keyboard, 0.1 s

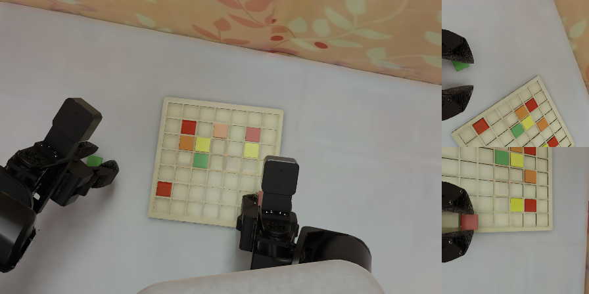R 77 986 94, 5 91 42, 99 0 -13, 23. L -199 950 163, 26 91 33, 79 0 -62, 33. Camera 1013, 0 98 19, 100 0 0

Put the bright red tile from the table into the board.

R> x7 L> x1
